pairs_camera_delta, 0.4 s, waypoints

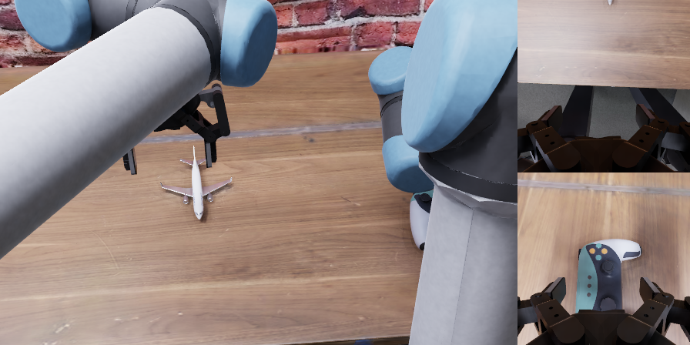R 325 24 1059, 49 56 67, 16 69 -70, 85. L -108 -11 797, 2 82 57, 99 -9 10, 85. Camera 845, 0 -71 -70

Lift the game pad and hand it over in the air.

R: position x=-11 y=+7 z=+10 rotation rx=+0.1 ry=+0.0 rz=+0.0 grip=+1 | L: position x=+83 y=-20 z=+45 rotation rx=-6.4 ry=-19.0 rz=-22.7
